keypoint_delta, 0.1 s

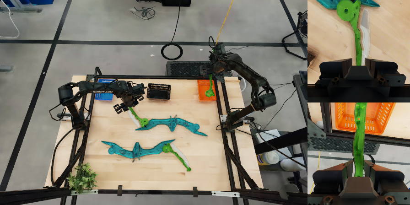R 367 885 624, -8 92 38, -99 -2 -15, 17. L -137 965 404, 5 100 -1, -84 4 -54, 27. Camera 1035, 1 91 42, 100 -1 0

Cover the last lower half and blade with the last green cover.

R500500500483499498517500503 L500500500496501498504500502
